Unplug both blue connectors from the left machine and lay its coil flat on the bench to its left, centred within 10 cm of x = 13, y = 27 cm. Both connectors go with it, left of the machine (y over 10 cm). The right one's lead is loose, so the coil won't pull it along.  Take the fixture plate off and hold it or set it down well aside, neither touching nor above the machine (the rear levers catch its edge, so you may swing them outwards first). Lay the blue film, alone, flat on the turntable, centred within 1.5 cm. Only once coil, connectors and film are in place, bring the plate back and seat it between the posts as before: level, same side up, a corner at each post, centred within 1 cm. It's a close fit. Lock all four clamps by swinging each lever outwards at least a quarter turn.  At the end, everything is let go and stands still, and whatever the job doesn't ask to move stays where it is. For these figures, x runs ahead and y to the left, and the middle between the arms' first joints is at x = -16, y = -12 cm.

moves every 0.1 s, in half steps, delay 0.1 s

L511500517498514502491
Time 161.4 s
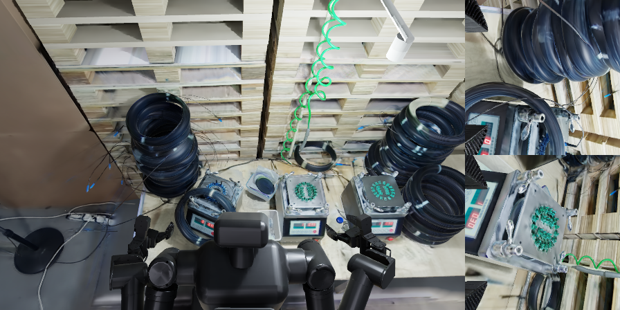C555 R610799369468558575593501538105e579776256 L416797370517558580597503476106e421759240

L522500537494530506491
L525498547494536506483e384500563
L523496547496536506487e390492569
L519498545496536508483
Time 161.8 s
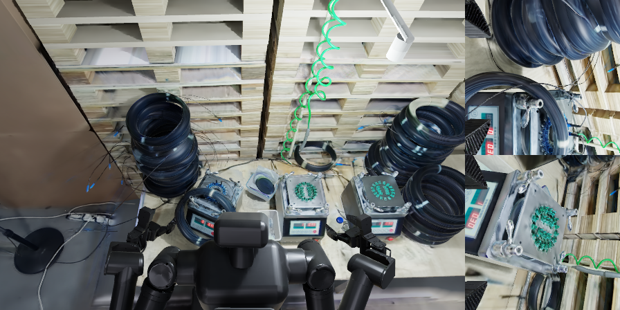C555 R610799369468558575593501538105e579776256 L421798377534562571589505454090e405759250

L523498547494534506488
L525500547494534506484
L525498547496536506489
L525500545494536506484
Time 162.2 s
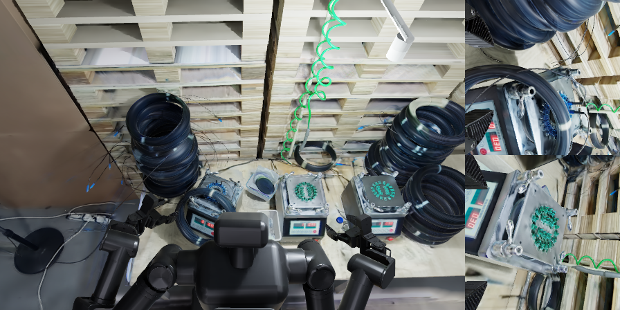C555 R610799369468558575593501538105e579776256 L427797386548566558573506432073e388755268

L523500545495534508488
L525500547494534506483
L525500545494536506488
L521500545494536506484
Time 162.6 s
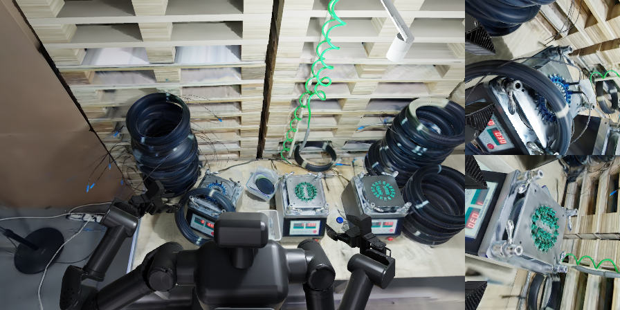C555 R610799369468558575593501538105e579776256 L431798394557570543556506417058e377747285

L521502545494534506488
L526504538494534506484
L506502528496520506488
L490506531495520510492e524316623
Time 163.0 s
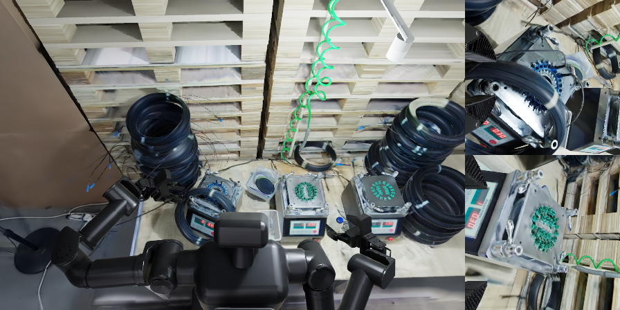C555 R610799369468558575593501538105e579776256 L438796402564573526533505406038e372724311

L502512532493526510488e544378626
L516516527493526508490
L513512521494520506493
L507506516498512504500
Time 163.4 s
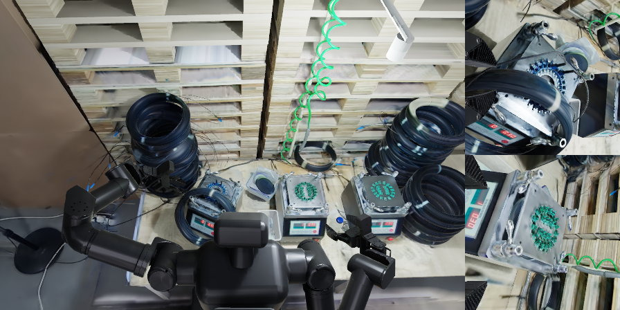C555 R610799369468558575593501538105e579776256 L440797408563577512516502401027e377703330

L507504514498510502490
L507502514498512502491
L509500515498512502493
L507500512498508502500
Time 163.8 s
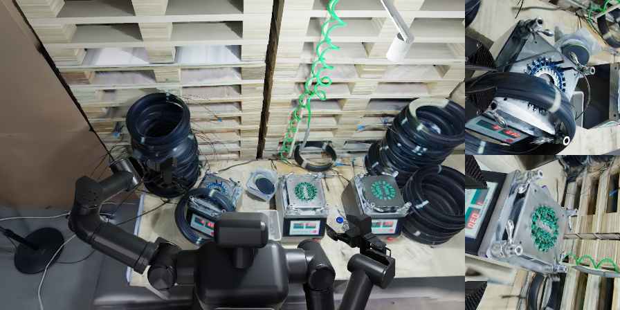C555 R610799369468558575593501538105e579776256 L441798411562578506508501400019e381702337

L505500512500508502500
L507500512500508500500
L507502512498508500500
L506502508498506502500
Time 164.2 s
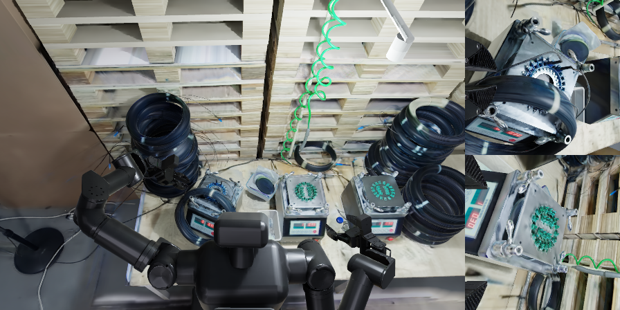C555 R610799369468558575593501538105e579776256 L442798413562578502503500400018e384702341

L502500506
hold
hold
hold
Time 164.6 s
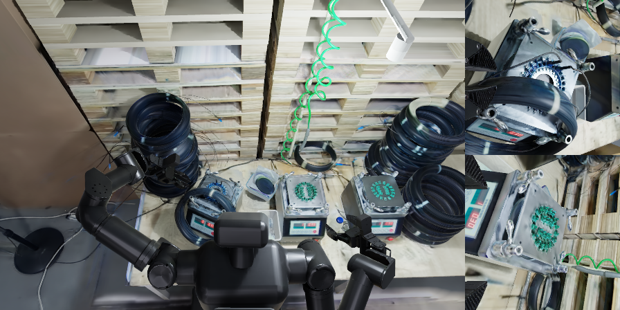C555 R610799369468558575593501538105e579776256 L442798413561579501502500400018e386702344

hold
L531500508
L559502516
L565502516
L561504514
L565504516
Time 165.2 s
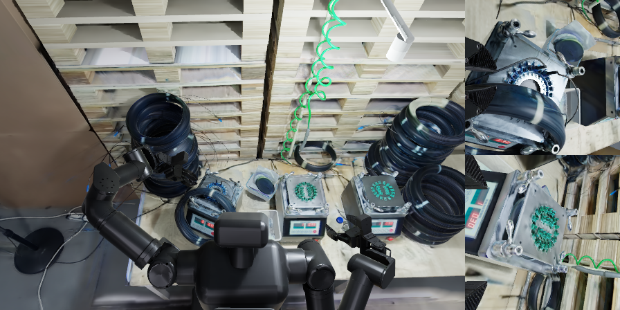C555 R610799369468558575593501538105e579776256 L454798417561579501502500400018e391701349

L561502516
L561508514
L561512516
L555510511
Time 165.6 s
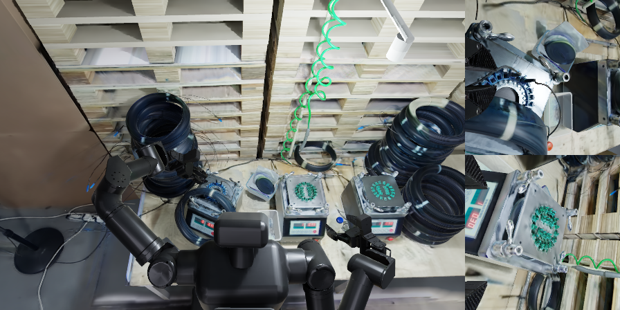C555 R610799369468558575593501538105e579776256 L465800421561579502503500400018e397701355

L550516501e517518519
L546522491e513522517
L543524483496504496500
L541524479496506496500
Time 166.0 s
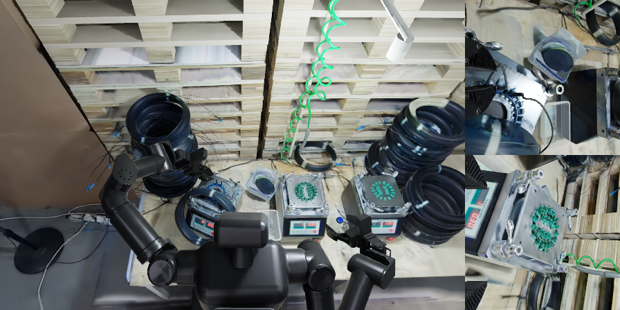C555 R610799369468558575593501538105e579776256 L470802425560580505505502400018e400703359

L539518476496506496500
L527514482
L508510502
L508510502
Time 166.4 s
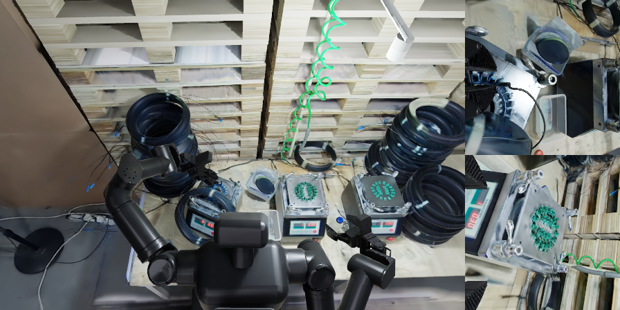C555 R610799369468558575593501538105e579776256 L476806421562579501501500400018e402705361

L508508502
L508508502
L510508501
L506506502
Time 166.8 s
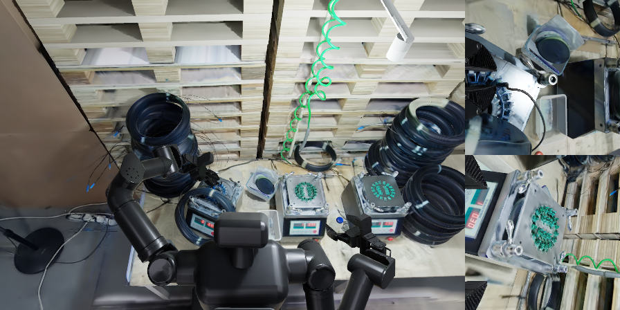C555 R610799369468558575593501538105e579776256 L478808421562579501501500400018e403706362

L504502500500500500482
L500500502500500500482
L502498502500500500490
hold
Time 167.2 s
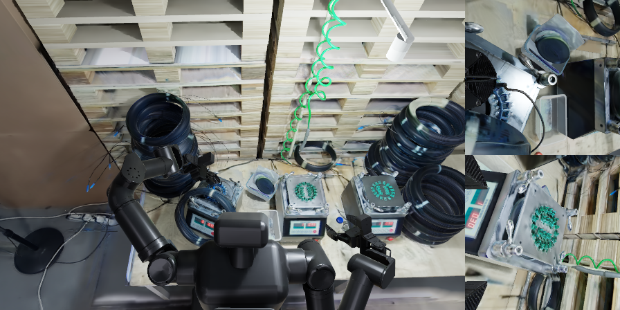C555 R610799369468558575593501538105e579776256 L478808422562579501501500400000e403706362

L502500500
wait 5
L490486499
L480472499
L454458503502500500514
L434456502502500500510
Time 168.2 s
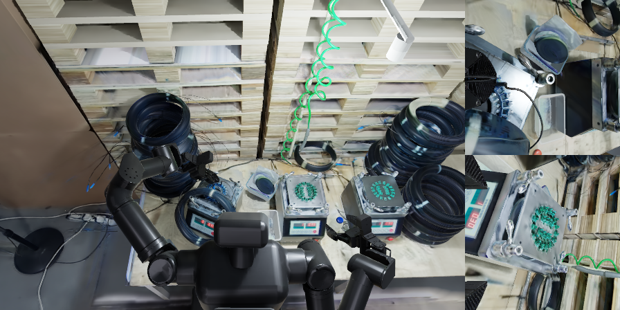C555 R610799369468558575593501538105e579776256 L475803421562579500500500400002e401704360

L442466504500498500520
L462478502500498500514
L474484500500500500509
L476488499
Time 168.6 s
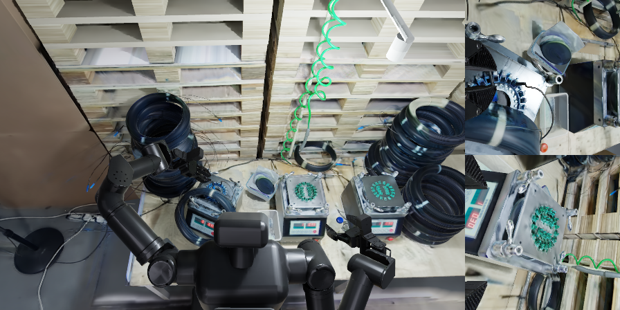C555 R610799369468558575593501538105e579776256 L466798421562579500501499400020e396702355

L480490501
L482492501
L484492503
L486494501
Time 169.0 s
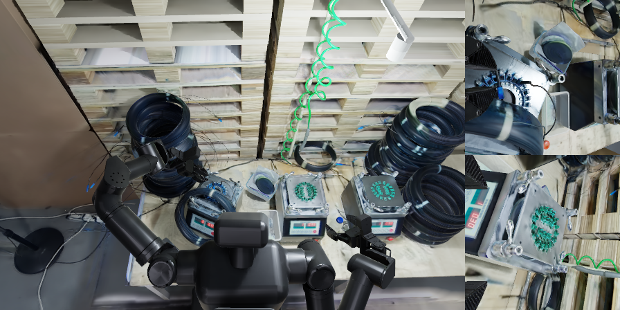C555 R610799369468558575593501538105e579776256 L463796421562578500501499400021e395701354

L486494501
L484494501
L488496501
L492498502
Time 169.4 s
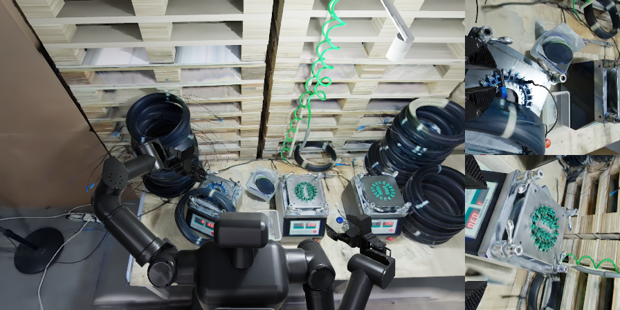C555 R610799369468558575593501538105e579776256 L462795421562578500501499400021e394701353

L494498502
L496498500
L496500500
L496500500
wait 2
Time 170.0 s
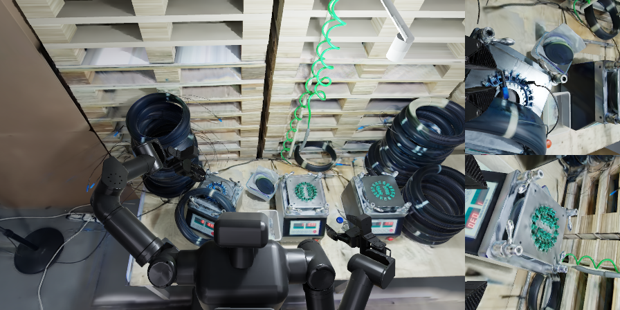C555 R610799369468558575593501538105e579776256 L461795421562579500501499400021e394701353

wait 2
L528508496
L558516490
L559516486
L555520489
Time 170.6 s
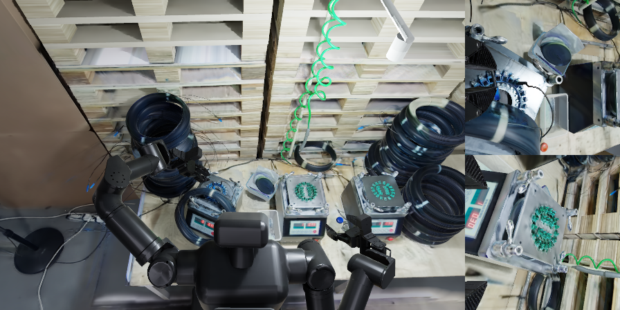C555 R610799369468558575593501538105e579776256 L468797420562579501501500400021e397701355

L554524493
L549522489
L536522494500500500496
L530524496
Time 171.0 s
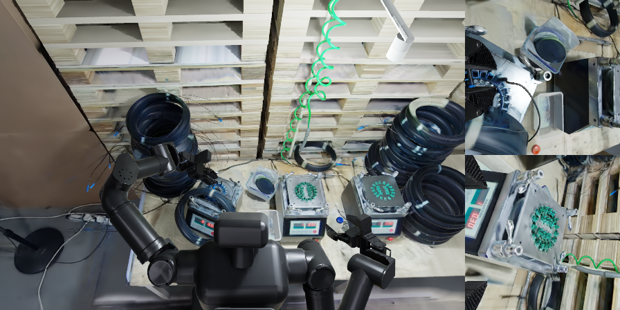C555 R610799369468558575593501538105e579776256 L477801420562579502502501400020e401702359

L528522494
L522516497
L516512499
L512512501
